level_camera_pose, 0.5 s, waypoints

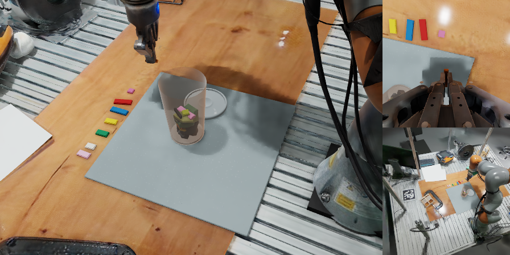R -137 624 803, 1 100 0, 19 0 98, 6. Camera 739, -4 74 67, 100 6 0
R466656451501600500519500598006

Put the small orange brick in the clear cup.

R478635427500600501519499598000
